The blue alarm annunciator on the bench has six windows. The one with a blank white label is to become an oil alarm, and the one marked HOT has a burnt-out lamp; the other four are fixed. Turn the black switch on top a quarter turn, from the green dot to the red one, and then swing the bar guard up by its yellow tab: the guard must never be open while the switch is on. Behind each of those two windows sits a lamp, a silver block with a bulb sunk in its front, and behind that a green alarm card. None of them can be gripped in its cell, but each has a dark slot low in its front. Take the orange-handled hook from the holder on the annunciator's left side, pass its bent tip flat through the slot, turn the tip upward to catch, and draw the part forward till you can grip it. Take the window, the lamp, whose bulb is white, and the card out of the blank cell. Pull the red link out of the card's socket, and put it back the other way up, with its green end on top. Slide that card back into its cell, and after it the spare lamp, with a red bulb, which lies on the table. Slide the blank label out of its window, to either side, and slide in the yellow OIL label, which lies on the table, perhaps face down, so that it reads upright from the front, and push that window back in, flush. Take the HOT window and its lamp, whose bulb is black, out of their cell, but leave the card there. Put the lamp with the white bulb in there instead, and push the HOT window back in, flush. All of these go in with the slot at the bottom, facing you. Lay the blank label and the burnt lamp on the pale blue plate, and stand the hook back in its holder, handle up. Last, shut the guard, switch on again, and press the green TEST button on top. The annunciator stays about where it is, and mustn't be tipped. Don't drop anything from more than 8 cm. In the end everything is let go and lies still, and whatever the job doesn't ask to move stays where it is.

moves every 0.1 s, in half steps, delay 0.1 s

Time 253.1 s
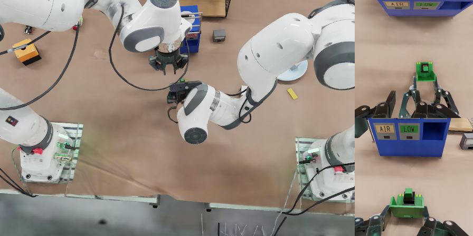C570 R504762376492564576600500510050e585626337 L489730377501600497599500511029e398602333

R514454531 L311450559
R530442568500500500490 L324476576
R550438601500500500490 L337494588500500498500
R561446627 L357520598
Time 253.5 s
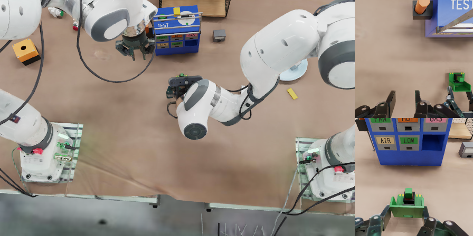C570 R504756382493562578600500509050e588624337 L461723388499600500599501511029e386598318

R566456640496498502490 L374536606498502496500
R555470621 L400550608
R542482596 L420562607
R525494551496496500490 L449562587
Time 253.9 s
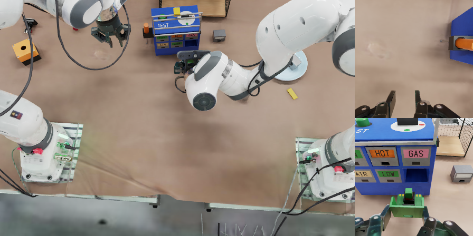C570 R512750403493562578600502508050e595620341 L441726403500600500599500512029e384598319

R509498520496494500490 L472556568
R498500500498494500490 L495538546
R496500494498494500490 L506522534500506502500
R496500494 L509510525502506502500
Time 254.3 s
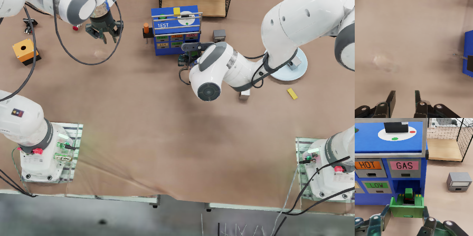C570 R514749409493562578600502508050e597620342 L435733411500600499599500513029e385598327

R498500494 L507504520
R498500494 L505504518
R500500496 L505504516
L505506514
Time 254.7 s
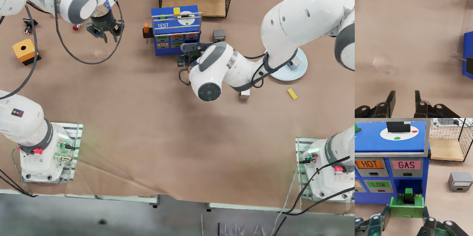C570 R513749408492562578600502509050e597620342 L435733412500600500599500511029e386598329

L505506510
R506498500 L504508506
R506498502 L502506504
R506498502
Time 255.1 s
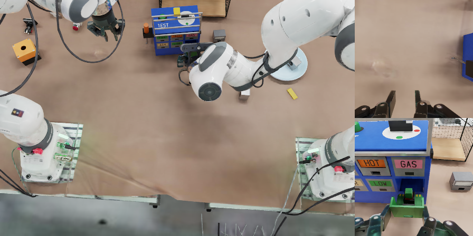C570 R513749408491562578599502510050e597619342 L436734414500600500599500510029e386599330

R506500500
R504500498 L502496496
L500496496
L500496496
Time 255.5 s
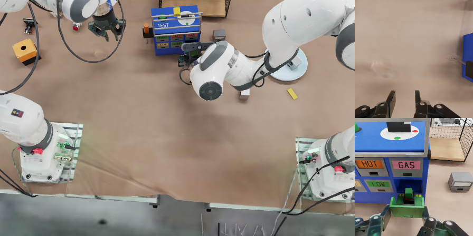C570 R514749408491563578599502510050e598619342 L436734414500600500600500510029e386599332

L498496498
L498496498
L498496498
L498496498
L498496498
L498496498
L498496498
L498496498
L498496498
L498496498
L498496498
L496498496
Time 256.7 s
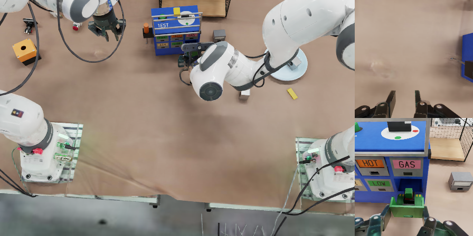C570 R514749408491563577599502510050e598619342 L436734414500600500600500510029e386599331

L496500496
L496502496
L496502494
L496502494
L498502496
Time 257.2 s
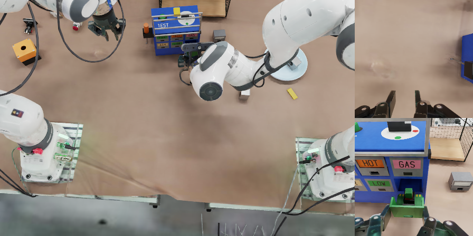C570 R514749408491563577599502510050e598619342 L436734414500600500599500510029e386599331

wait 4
R500500504
R498500506498502498490
R497498510
R495498512
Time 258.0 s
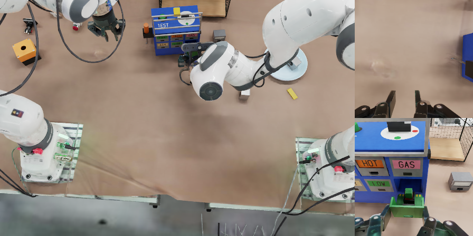C570 R514749408491563577599502510050e598619342 L436734414500600500599500510029e386599331

R495498514
R493500512
R493502514
R493504514
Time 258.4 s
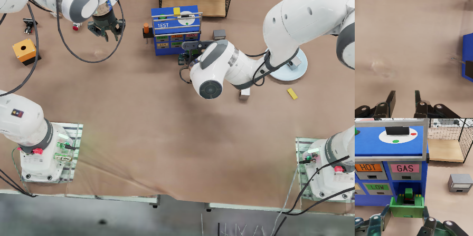C570 R514748409491562578600502509050e598619343 L436734414500600500599500510029e386599331

R493504518
R493506522
R493506524
R494508528
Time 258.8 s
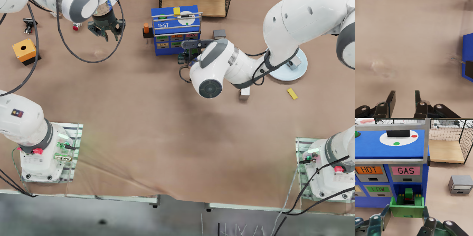C570 R513748410491562578600503509050e598619343 L436734414500600500599500510029e386599331

R496510532496500496490
R496514532496500494490
R496518532496500494490
R496516538
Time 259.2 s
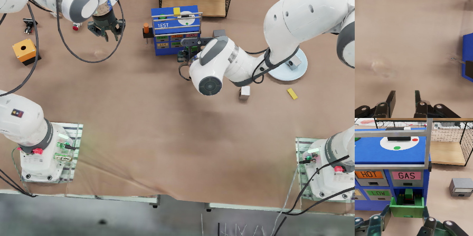C570 R513747412491562578599502510050e599619343 L436734414500600500599500510029e386599331

R496516540
R494514542
R494514542
R496512540
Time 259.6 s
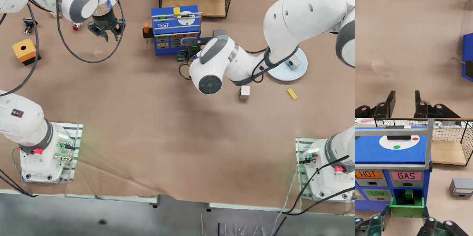C570 R513747413491563577599502510050e599620344 L436734414500600500599500510029e386599331

R496512530
R497512524
R497512520
R497514520
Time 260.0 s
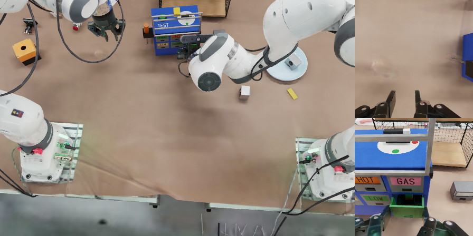C570 R513747415491563577600502510050e598620345 L436734414500600500599500510029e386599331

R499512518
R499512512
R498510508
R498508506
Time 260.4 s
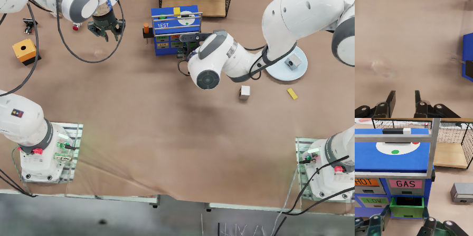C570 R513748417492563577600501510050e598621346 L436734414500600500599500510029e386599331

R500504504
hold
R502500494
R502500492
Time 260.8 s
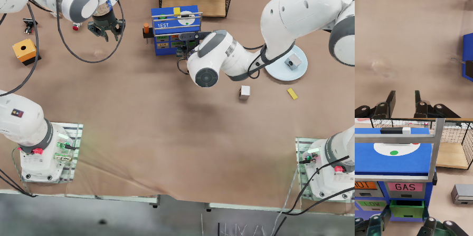C570 R512749418493563577600500509050e597622347 L436734414500600500599500510029e386599331

R502500492
R502500492500500500519
R502500492500500500519
R502500492500500500519
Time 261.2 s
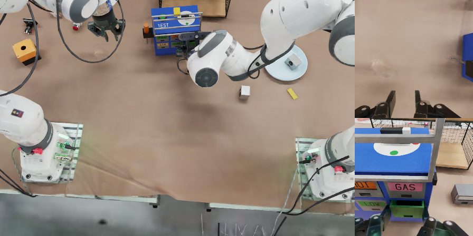C570 R512749418493563577600500509053e597622347 L436734414500600500599500510029e386599331

R502500492500500500514
R502500492
R500500492
R500500492
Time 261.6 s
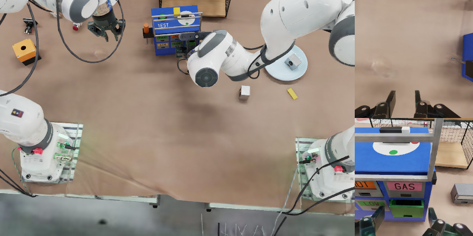C570 R513749418493564577600500509069e597622347 L436734414500600500599500510029e386599331

R500498494
R500498496
hold
R502496502
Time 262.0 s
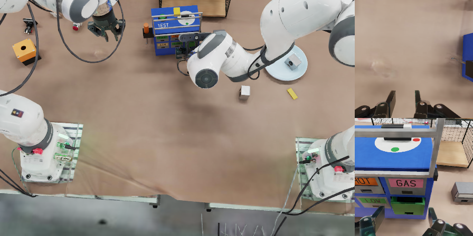C570 R512749417493564577600500510069e597622346 L436734414500600500599500510029e386599331

R502496502
R502496502
R502496502
R503492490
R503488480
R512482457498498498500
R518474439496494494500
R542472425487482481508
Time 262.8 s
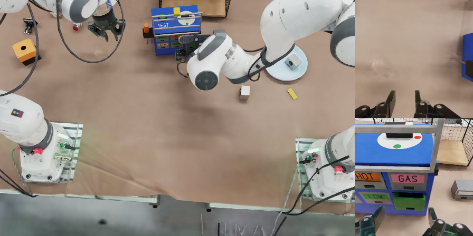C570 R512749414492564576600500510069e598621345 L436734414500600500599500510029e386599331

R559470420478470467508
R580472423467456458508
R592472433461446452500
R599476440459440454500
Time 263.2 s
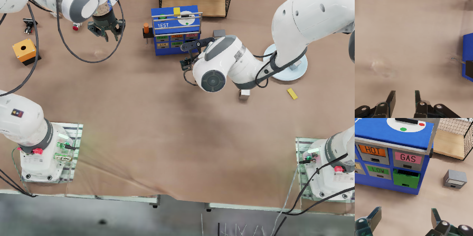C570 R519747402495574567596485524077e603614340 L436734414500600500599500510029e386599331

R597478444459438456500
R587482445462438464500
R579484443464438468500
R571484446466440474500
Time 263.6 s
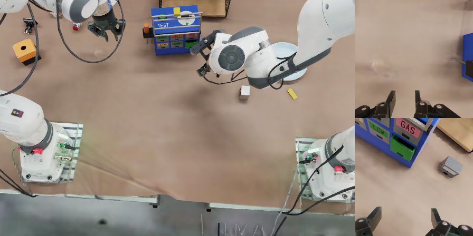C570 R534746394498588547579473555077e614607335 L436734414500600500599500510029e386599331

R565484450469440478500
R561482454471442484500
R560482460471442488500
R560482462473442492500
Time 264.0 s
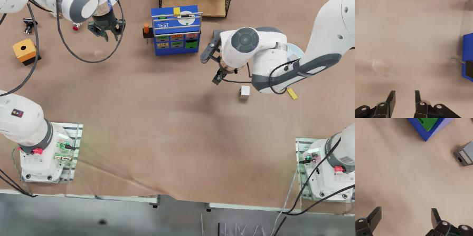C570 R545746385500596527555477580077e620603329 L436734414500600500599500510029e386599331

R560484464474442494500
R566488464474440494500
R572492462476440493500
R568496466480450495500
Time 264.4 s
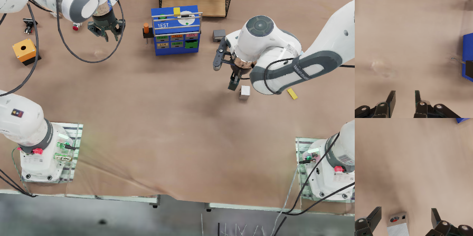C570 R555747377499600509529492595077e623601322 L436734414500600500599500510029e386599331

R562500468486460499500
R545498481494474500500
R532496492500484500500
R516490505504492502500
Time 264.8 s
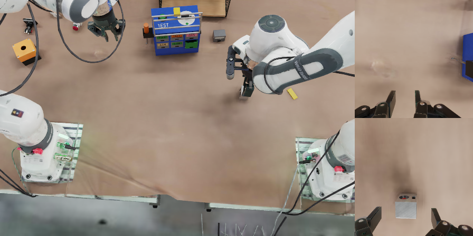C570 R564749370501600498511502599077e624600318 L436734414500600500599500510029e386599331

R505486514504494502500
R497482518504496504500
R493482520504496504500
R493482520504496504500
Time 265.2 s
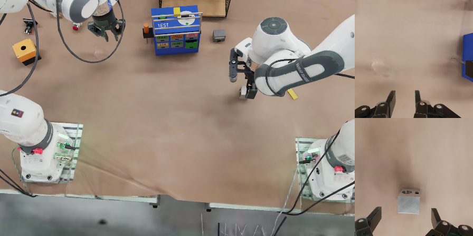C570 R566750369502600498509502600077e625599316 L436734414500600500599500510029e386599331

R493482520506496504500
R493484518504498504500
R493488514
R494492508
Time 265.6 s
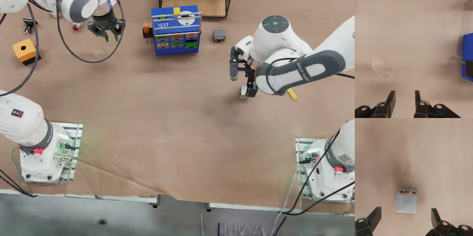C570 R566748371501600499508501600077e625599315 L436734414500600500599500510029e386599331

R496498504
R496502500
R496504500
R496504500
R496504500
R496504500
R496504500
R496504500
R496504500
R496504500
R496504498
R498504498
R498504498
R498504498
hold
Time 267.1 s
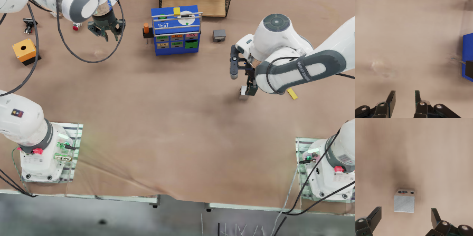C570 R566747372500600500508500600077e625599314 L436734414500600500599500510029e386599331

hold
hold
hold
hold
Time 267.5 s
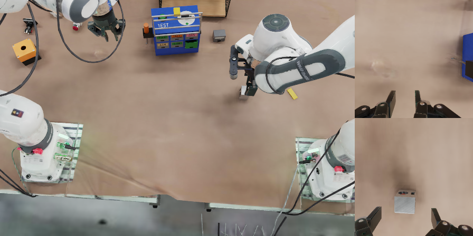C570 R566748371500600499508501600077e625599315 L436734414500600500599500510029e386599331

hold
R500498500502492500500
R500496500502484500500
R500494500502458500500
R500490498502438500500
R500486496502416500500
R500482494502402500500
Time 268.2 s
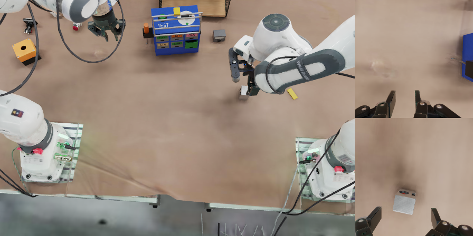C570 R565748372499600499487501599077e625599315 L436734414500600500599500510029e386599331

R502478492502394498500
R503476490504390498500
R505478490504388498500
R507482490504388496500
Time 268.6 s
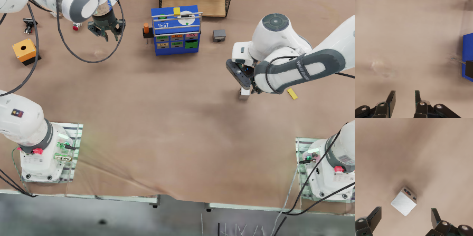C570 R564747372498600498438500579077e625599315 L436734414500600500599500510029e386599331

R509488489506392496500
R512494491506396496500
R514498493506414496500
R516502495506430496500
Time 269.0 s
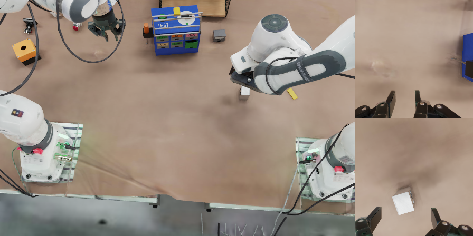C570 R563747371498600497407499536077e625599315 L436734414500600500599500510029e386599331

R516502495506456496500
R516502493506472496500
R514502493506484496500
R514502493506490496500
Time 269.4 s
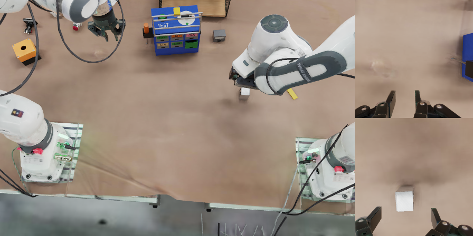C570 R564747371498600497401499515077e625599315 L436734414500600500599500510029e386599331

R514502493506492498500
R514502493506494498500
R512500493504496498500
R510496495
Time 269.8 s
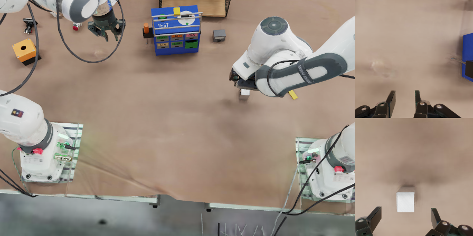C570 R564748371499600498401499512077e625599315 L436734414500600500599500510029e386599331

R506494500
R504492502
R504492504
R504492502
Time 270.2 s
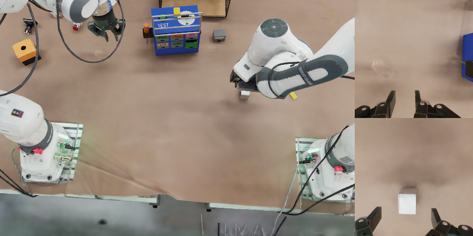C570 R565748370500600499401500511077e626599315 L436734414500600500599500510029e386599331

R504494500
R502496500
hold
hold
